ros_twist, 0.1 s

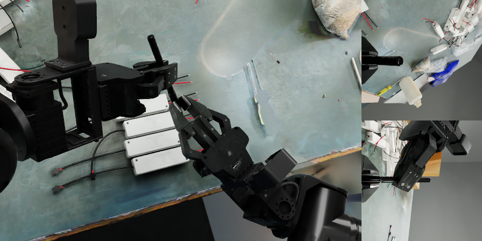R 307 -36 140, 89 45 -3, 45 -89 -1, 11. L 357 -15 176, 23 -90 -36, -57 -43 70, 12. Camera 188 170 719, 16 -32 -93, -26 -92 28

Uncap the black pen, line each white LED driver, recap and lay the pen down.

right_twist: {linear: {x: 0.007, y: -0.005, z: 0.003}, angular: {x: 0.00, y: 0.00, z: 0.00}}
right_gripper: {position: 0.000}
left_twist: {linear: {x: -0.014, y: -0.007, z: -0.017}, angular: {x: 0.00, y: 0.00, z: 0.00}}
left_gripper: {position: 0.000}
